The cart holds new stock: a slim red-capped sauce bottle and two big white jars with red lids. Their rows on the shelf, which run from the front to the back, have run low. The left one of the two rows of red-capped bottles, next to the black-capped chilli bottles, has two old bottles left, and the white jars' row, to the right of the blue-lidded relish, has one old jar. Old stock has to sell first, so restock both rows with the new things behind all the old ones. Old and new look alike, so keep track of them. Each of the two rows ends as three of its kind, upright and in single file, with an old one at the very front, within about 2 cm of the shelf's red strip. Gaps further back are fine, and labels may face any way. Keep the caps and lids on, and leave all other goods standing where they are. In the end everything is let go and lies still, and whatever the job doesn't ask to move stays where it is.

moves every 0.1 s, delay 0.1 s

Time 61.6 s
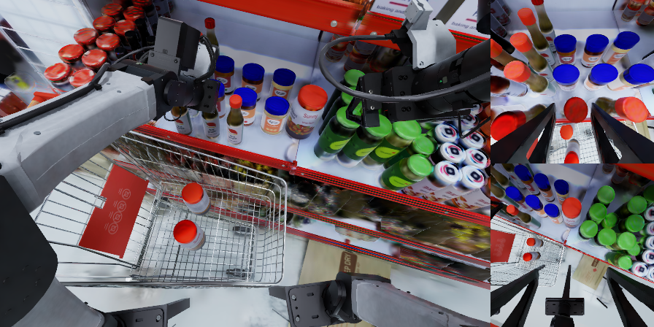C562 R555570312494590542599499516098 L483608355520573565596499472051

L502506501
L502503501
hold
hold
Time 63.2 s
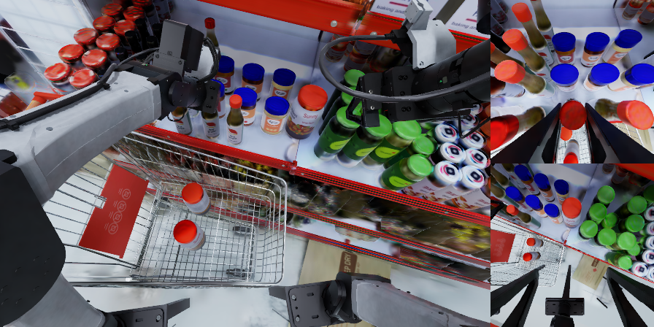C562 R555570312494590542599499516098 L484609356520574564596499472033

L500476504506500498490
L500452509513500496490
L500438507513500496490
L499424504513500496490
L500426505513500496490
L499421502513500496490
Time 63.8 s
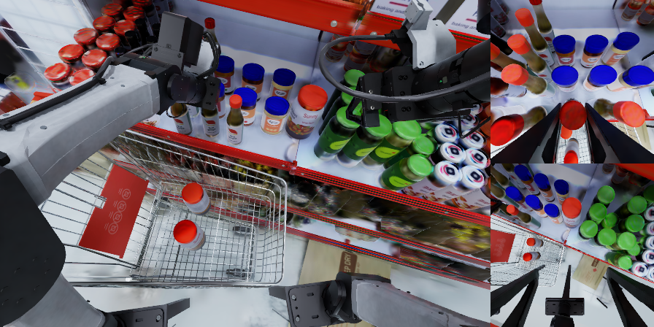C562 R555570312494590542599499516098 L484605357520574564596499472033

L497420496512500496490
L497429495511500497490
L494435481511500497490
L490442468510500497490
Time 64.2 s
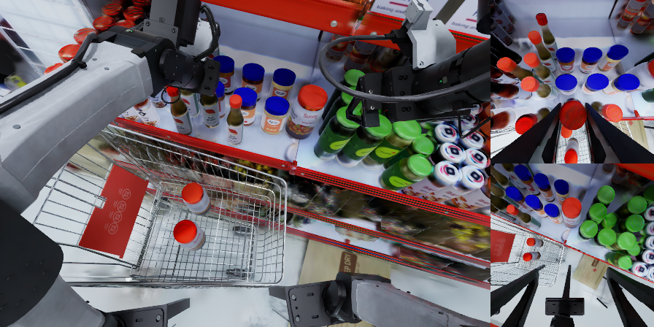C562 R555570312494590542599499516098 L484596357520573565596499472033

L491450469509500497490
L489454465510500497490
L490459464512500496490
L491465469512500496490
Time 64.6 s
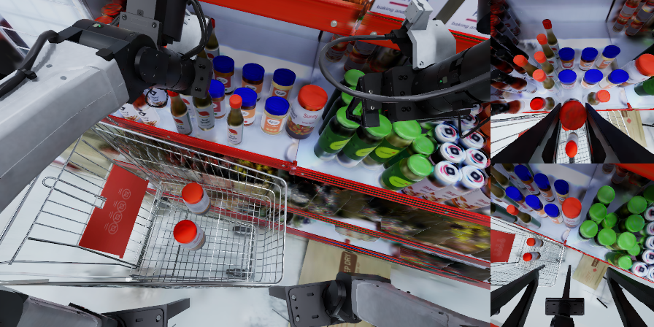C562 R555570312494590542599499516098 L481590347520573566596499472033

L481464476513500496490
L472462485514501496490
L468465486513502496490
L459467495512501498490
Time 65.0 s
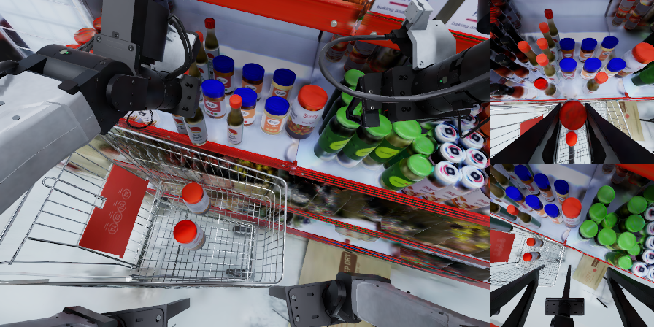C562 R555570312494590542599499516098 L476590337520573565596498472033

L458468503512502499490
L459471507510503500490
L474473504510504499490
L476474508509504500490
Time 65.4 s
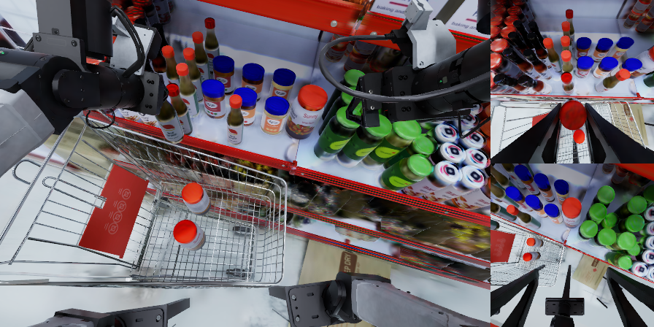C562 R555570312494590542599499516098 L460589338516573567597499477033

L476475513509505499490
L469476518509504499490
L474475518509503500490
L485474527510504500490
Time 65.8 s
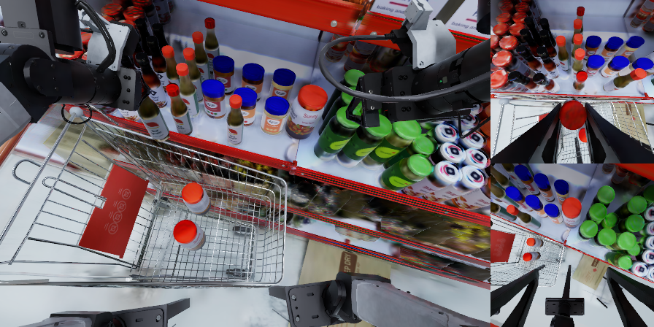C562 R555570312494590542599499516098 L450590340515574566598498479033

L496471536510506500490
L500470538511506499490
L505470541511504499490
L509471541510502499490
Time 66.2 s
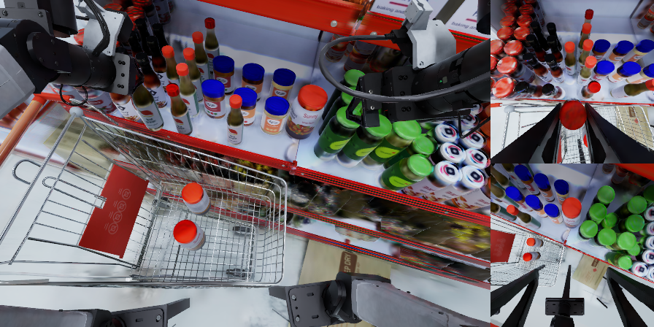C562 R555570312494590542599499516098 L447590350515574565598499478033

L511470539510502500490
L510474541511501500490
L511480540510501499490
L508481536509500499490
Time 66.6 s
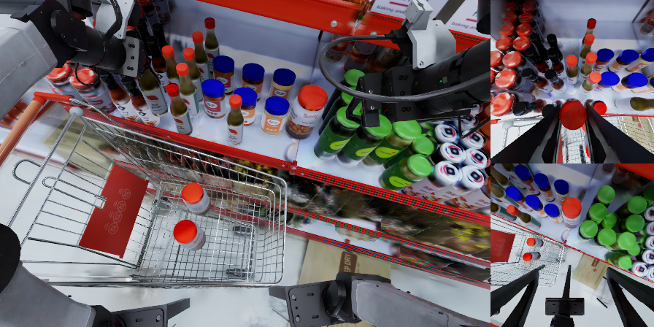C562 R555570312494590542599499516098 L449591362515573567598500478033

L506482539511500499490
L506480541513500499490
L506476540515500499490
L506484533514500499490
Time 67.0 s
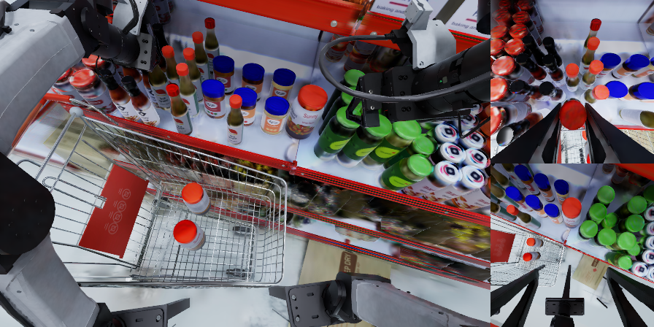C562 R555570312494590542599499516098 L451596372515574566598500478033

L505491526513501499490
L504491519513501499490
L503493516512501499490
L502492513511501499490
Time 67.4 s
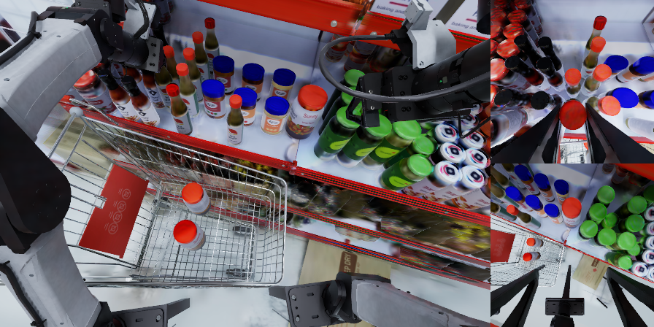C562 R555570312494590542599499516098 L452602377514573567598500479033

L502488513511501499490
L503489510509501499490
L503491506507501499490
L503494504505501499490
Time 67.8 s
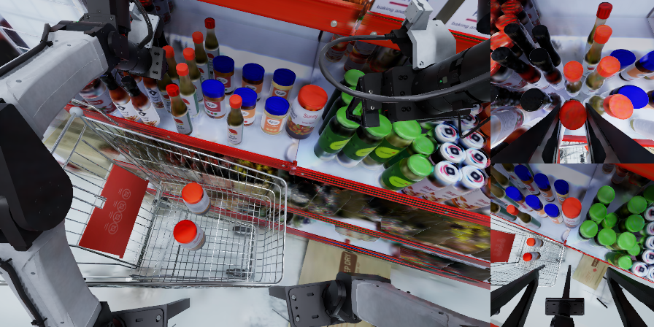C562 R555570312494590542599499516098 L452607377514573566598500479033

L503495503503501499490
L503494503503501499490
L503495502
L503498501502501499490
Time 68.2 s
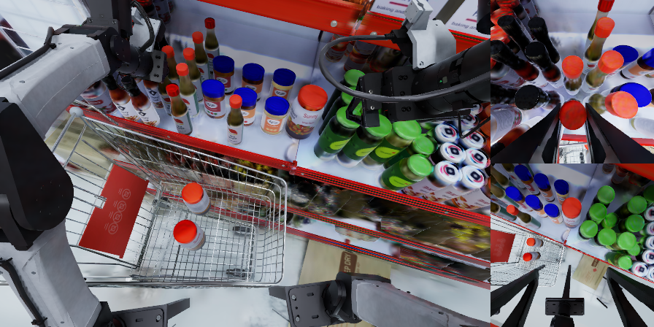C562 R555570312494590542599499516098 L452609376514574565598500479033

L503501500500500499490
L503504499
L503506498499501499490
L503506498
L503506498
L503506498
L503506498
L503506498
L503506498
L503506498
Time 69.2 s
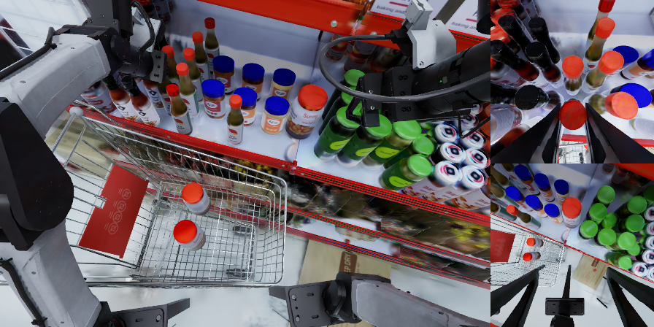C562 R555570312494590542599499516098 L452609377514574566598500479033

L502506497
L502506497
L502505496
L501505496
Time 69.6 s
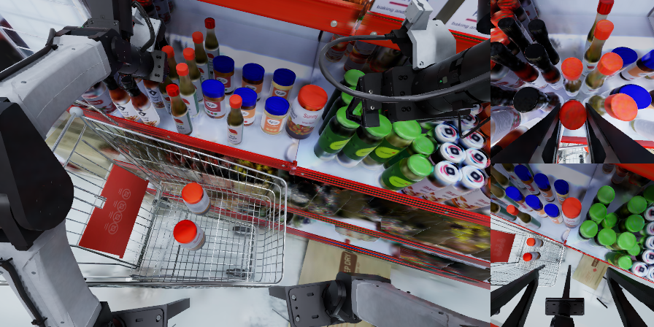C562 R555570312494590542599499516098 L452609377515573566598500479033

L501505496
L501505496497500500514
L501505496497500500512
L501506496497500500510
L500505496
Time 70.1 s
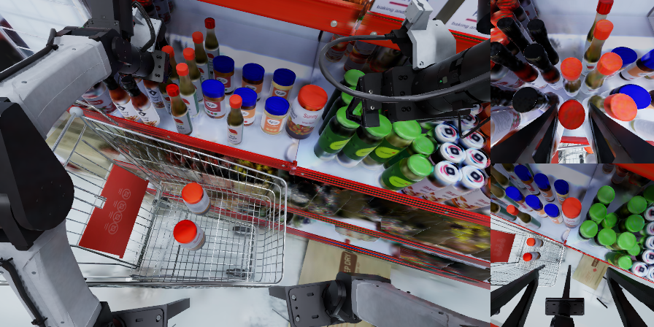C562 R555570312494590542599499516098 L452609377515573566598500479044

L499505496
L499504496
L493494484496499500500
L486484471494498501500
L484474464494498501500
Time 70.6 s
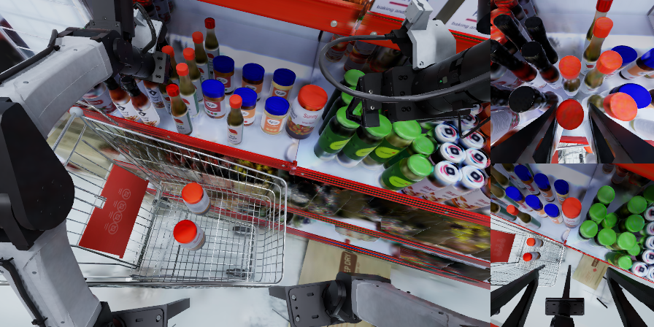C562 R555570312494590542599499516098 L453610376515574566598500479044

L486465460495499501500
L491457453
L497453447
L512460450500500501500
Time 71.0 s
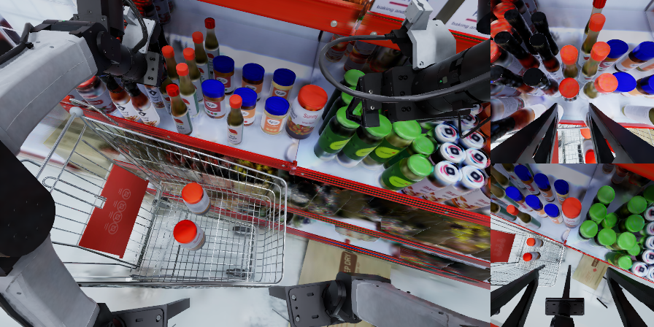C562 R555570312494590542599499516098 L451604366514577562598499479044

L525466460502502501500
L530477470502502501500
L534486474501502501500
L531487477502501501500
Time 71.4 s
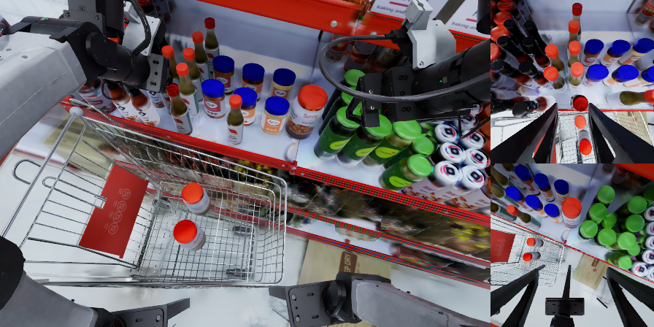C562 R555570312494590542599499516098 L460597355518576562597498474044

L527482480504499501500
L528478480506499500500
L528477480506499500500
L527478480505499500500
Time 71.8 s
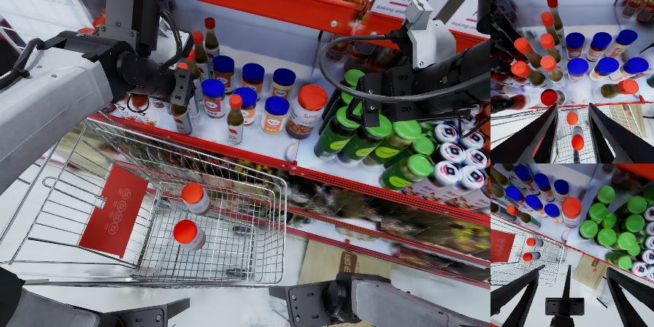C562 R555570312494590542599499516098 L473598348521577560595498469044

L528481481505499500500
L529483482504499500500
L528485482504499500500
L516483488504498500500
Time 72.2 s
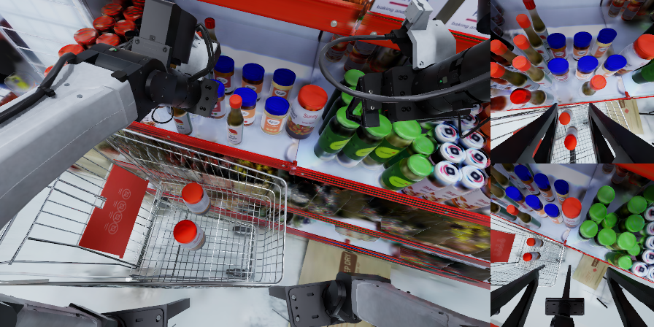C562 R555570312494590542599499516098 L487597342524577560594499465044

L511487492504497500500
L508488496504496500500
L509490498504496500500
L509492499503497500500
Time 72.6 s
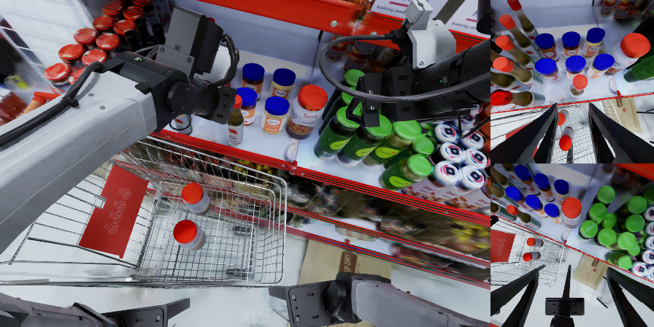C562 R555570312494590542599499516098 L494598339525576560593499463044

L508495499502498500500
L502495501502497500500
L498498505502497501500
L497499508502497501500
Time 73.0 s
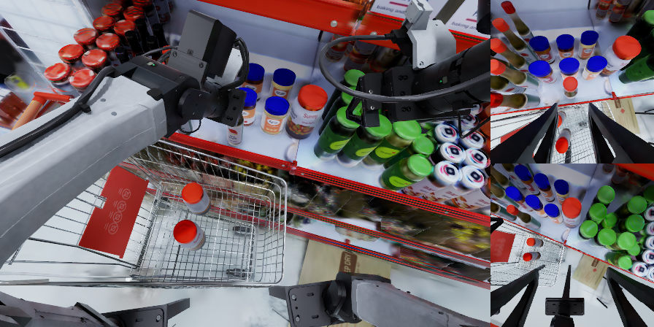C562 R555570312494590542599499516098 L498597338526575561593498463044

L497501509501497501500
L498501510501497501500
L498498511502497501500
L497493510503497500500
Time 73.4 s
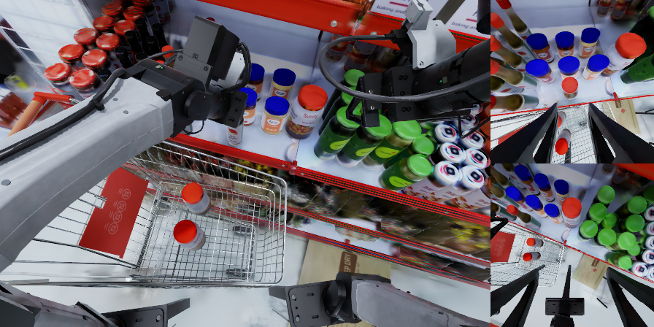C562 R555570312494590542599499516098 L499601340526576560593498463044

L497488509504498500500
L496485508504498500500
L496486507504498500500
L496486506504498500500
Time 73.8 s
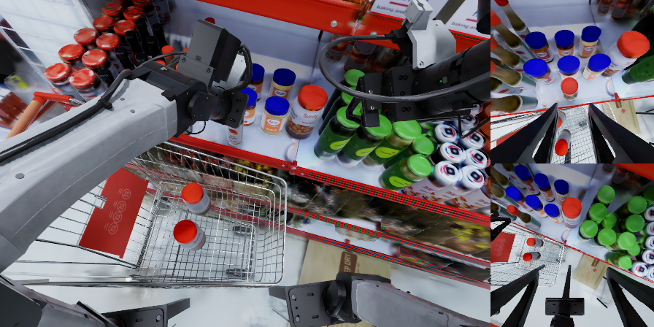C562 R555570312494590542599499516098 L499602341526576560593498463044

L497487505503498500500
L496487505503498500500
L496487505503498500500
L496488505503498500500
L496488505503498500500
L496488505503498500500
L496488504503498500500
L496488504503498500500
L496488504502498500500
L496488504502498500500
L497488503502498500500
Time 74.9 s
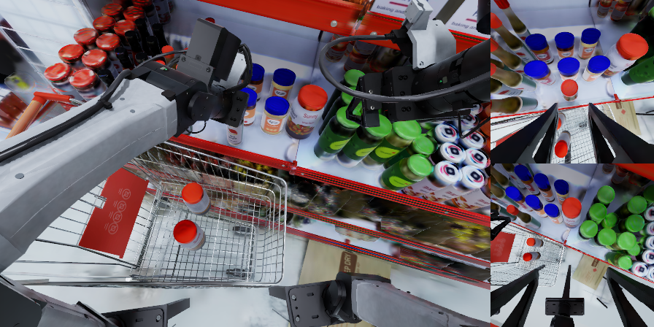C562 R555570312494590542599499516098 L500601341526575561593498463044

L497490502
L496492502
L496492502
L496492502
L496492502
L496492502
L496492502
L497493501
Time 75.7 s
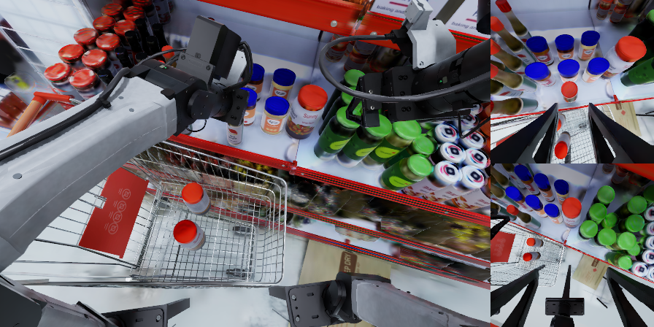C562 R555570312494590542599499516098 L500600342526574561593498463044

L497495500
L497498499
L497499498
L497499498
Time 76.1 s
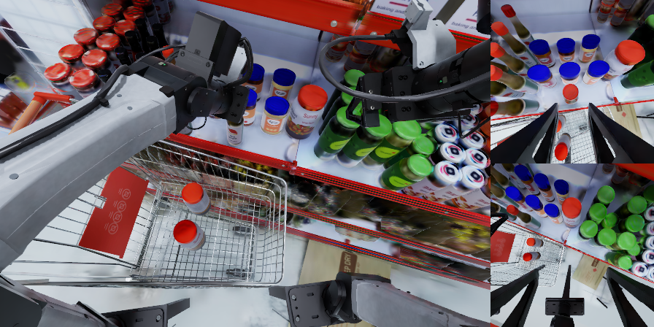C562 R555570312494590542599499516098 L500599342526574562593498464044

L498499508502499501508
L498498518505498500508
L500507521504498501505
L500516521503499501500
L498517517
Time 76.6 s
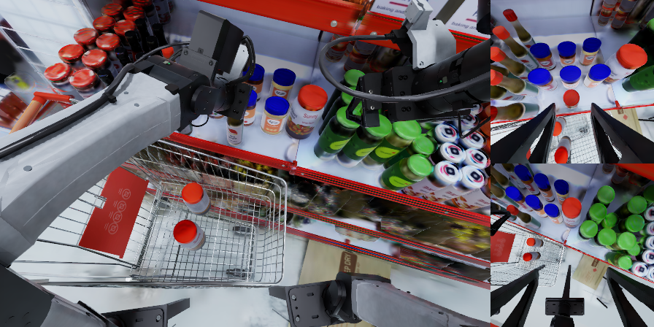C562 R555570312494590542599499516098 L500600345525573564593499464051

L498515514501499501500
L498512511
L499511510500500501500
L499511509
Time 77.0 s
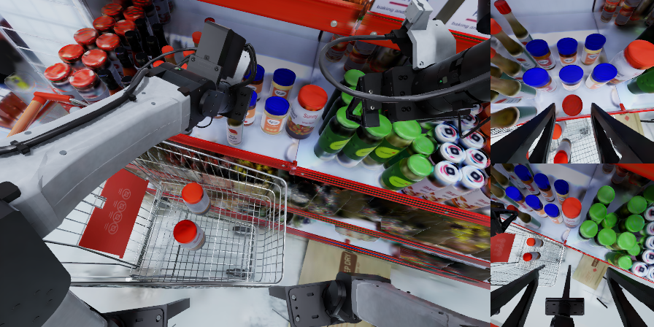C562 R555570312494590542599499516098 L501604348524573564594499465051

L499510508
L500508507500501500500
L500508506
L500508505499501500500
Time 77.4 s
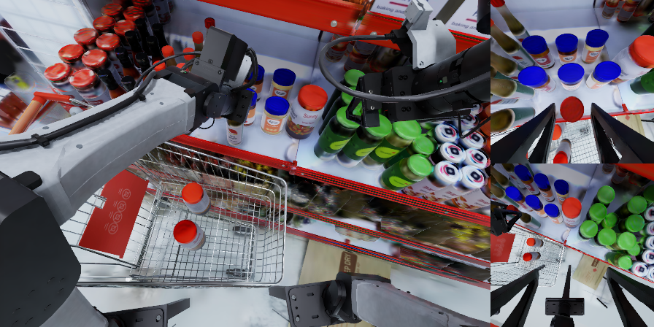C562 R555570312494590542599499516098 L502608349524574563594499465051

L500506505
L500503504
L499502503
L499501502
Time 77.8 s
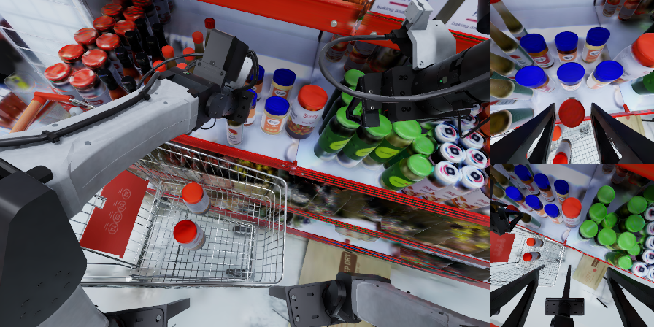C562 R555570312494590542599499516098 L502609350524575562594499465051

L499502502
L498502502
L499502502
L499502502
L499502502
L499502502
L499502502
L498502502
L498501502
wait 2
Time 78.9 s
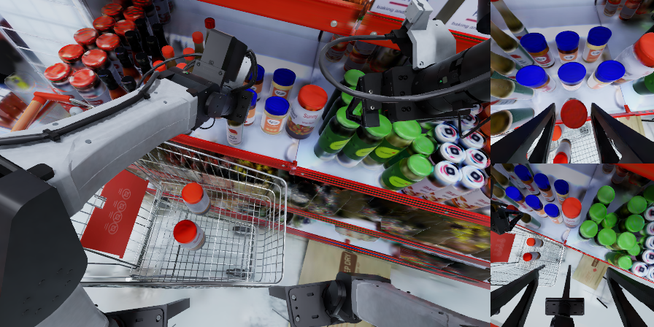C562 R555570312494590542599499516098 L501609350524575562594499465051

hold
hold
L500500501501501500460
L500500501501500500460
L500500501501500500467
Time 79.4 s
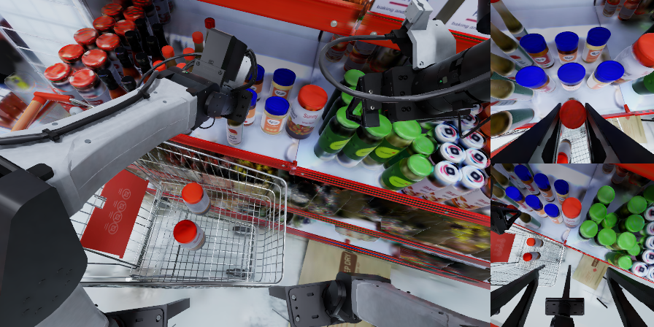C562 R555570312494590542599499516098 L502609350524575562594499465033

L499500501501500500468
L500500501501500500468
L500500501501500500468
L500478505506499497490
L501455509512499495490
L500440507512499495490
L500426505513499495490
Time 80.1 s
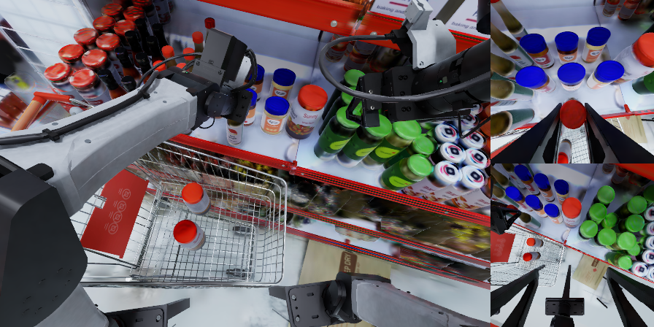C562 R555570312494590542599499516098 L501609350524575562593499465032

L501428505513499494490
L500422503513499494490
L498421499512499495490
L498428498512499495490
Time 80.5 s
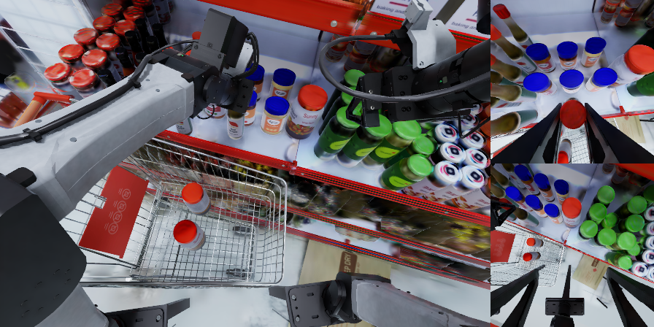C562 R555570312494590542599499516098 L502601351524574562593499464032

L497432485511499495490
L496440470509499495490
L495442458511499493490
L493445453513498492490
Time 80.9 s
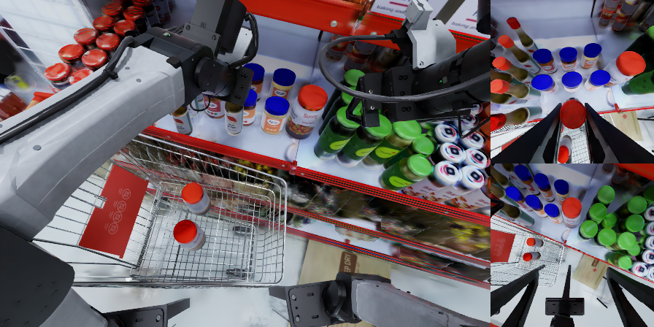C562 R555570312494590542599499516098 L500593347525574563593499465032

L497453464513498492490
L489457476513499492490
L478462483513498492490
L473467484512499493490
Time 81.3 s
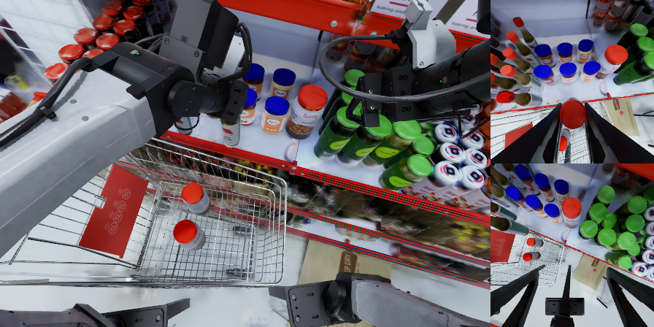C562 R555570312494590542599499516098 L498589334527573563593498463032

L465464494512498494490
L464460505514498495490
L462462510514498496490
L461467510513499497490
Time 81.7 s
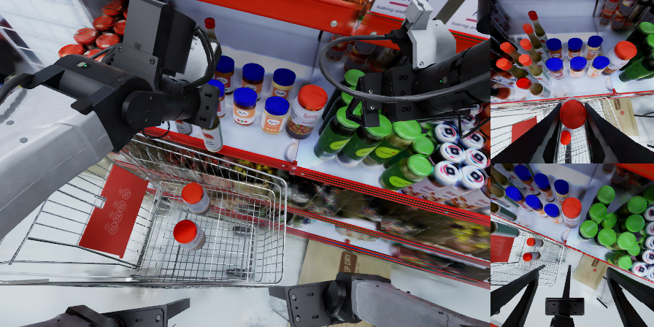C562 R555570312494590542599499516098 L485588332524573564594497467032

L462469510512499497490
L464469509512500497490
L465470509512501498490
L465471510511501499490
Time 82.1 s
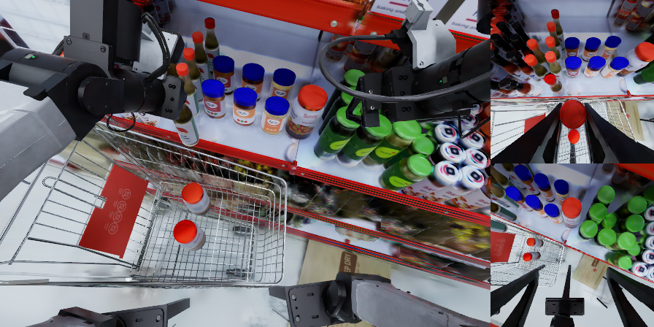C562 R555570312494590542599499516098 L470589336520573565596498473032

L465473510510501499490
L466475514509501499490
L468476518508501499490
L471476522508501500490
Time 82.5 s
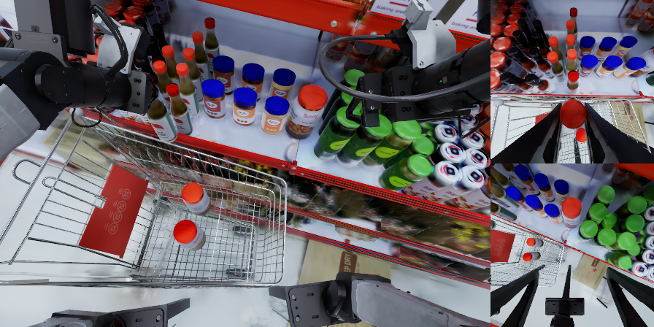C562 R555570312494590542599499516098 L455589338517573566597498477032

L484474533509503499490
L495472541510504499490
L504470538510505499490
L512471539511503499490
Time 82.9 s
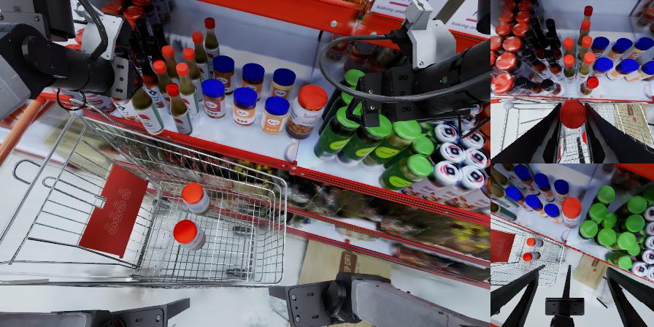C562 R555570312494590542599499516098 L447590348516575565598498478032

L516471539510501499490
L517471536510501499490
L515480537512500499490
L513489534513499499490
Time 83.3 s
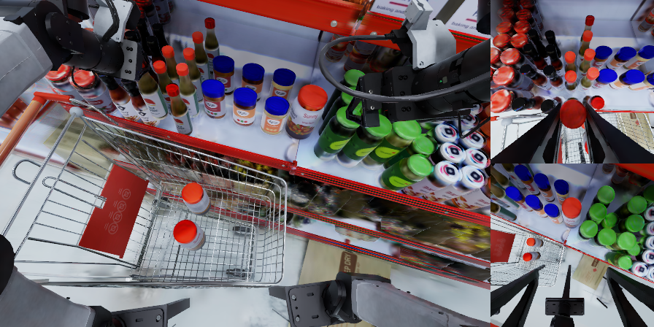C562 R555570312494590542599499516098 L449591359517574565597499477032

L508500527513498499490
L506504523513498499490
L505504516513498498490
L506502514513499498490
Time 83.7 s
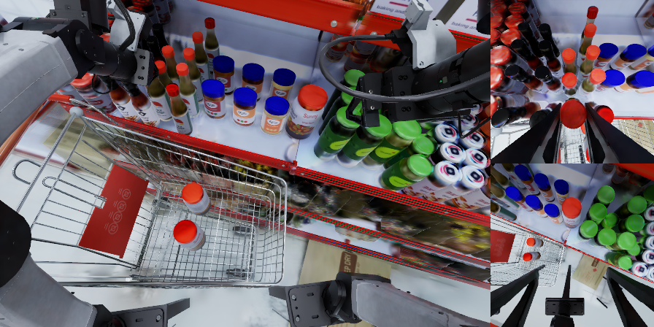C562 R555570312494590542599499516098 L450600363516574565597499477032

L506495515513499498490
L506489516514499499490
L505488513511499499490
L504489509508499499490
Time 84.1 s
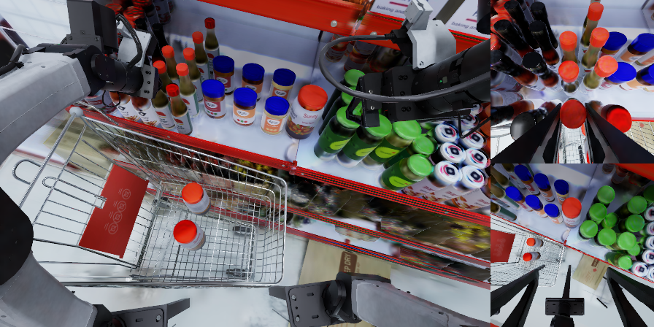C562 R555570312494590542599499516098 L450608363516574565598499478032

L503491506505500499490
L503493505504499499490
L503495503503500499490
L504497502
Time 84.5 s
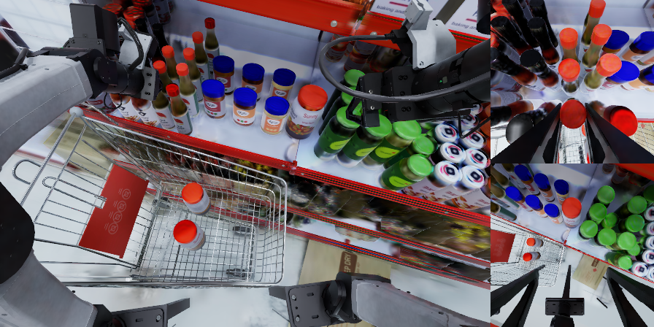C562 R555570312494590542599499516098 L450609363515575565598499478032

L503500501501500499490
L504503499500500499490
L504505498499500499490
L503507498
L503507498
L503507498
L503507498
L503507498
L503507498
L503507498
L503507498
L503507497
L503507496
L503507496
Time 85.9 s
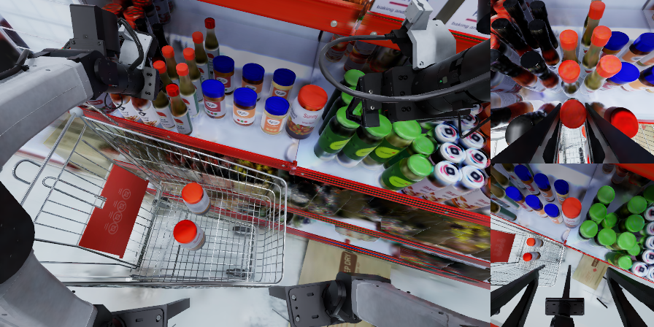C562 R555570312494590542599499516098 L450609363516574566598499478032

L503507496
L503507495497500500490
L502507495497500500523
L502507495497500500523
L502507495497500500520
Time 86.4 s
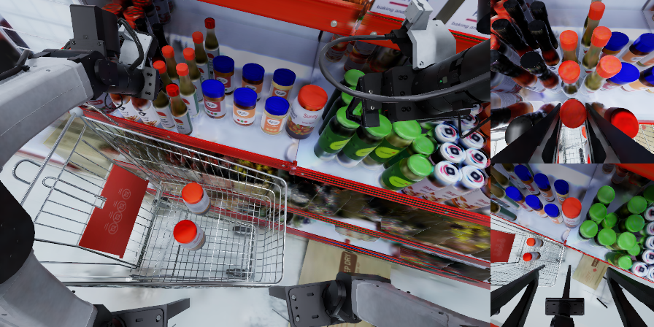C562 R555570312494590542599499516098 L450609363516574566598499478043

L503505496
L502504496
L501504496
L500487494501500500500
L500470492504500499500
L500453489508501499500
L500437487511502499500
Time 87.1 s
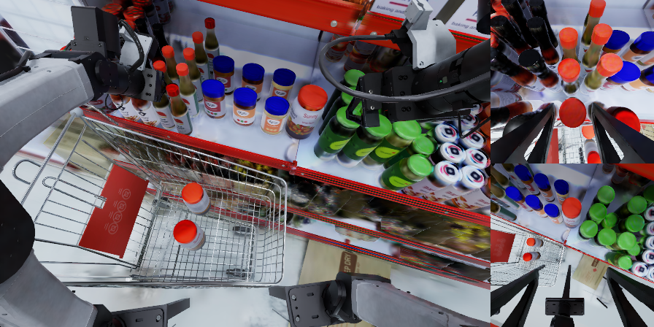C562 R555570312494590542599499516098 L450609363516574566597499478053

L497431481510502499500
L494436476508502499500
L506448475504503499500
L519455475503504499500
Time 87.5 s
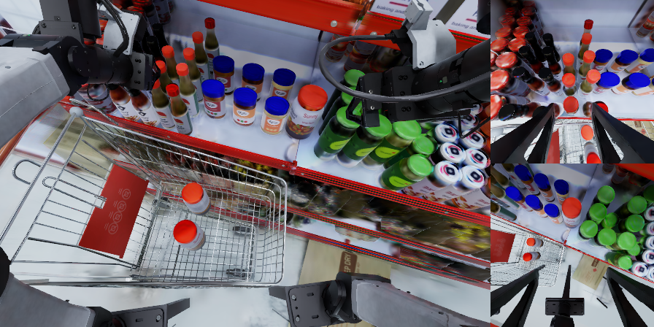C562 R555570312494590542599499516098 L450594359517568572597499477053

L528462477503505499500
L538467481505508497500
L543471484508510496500
L545476486509511495500
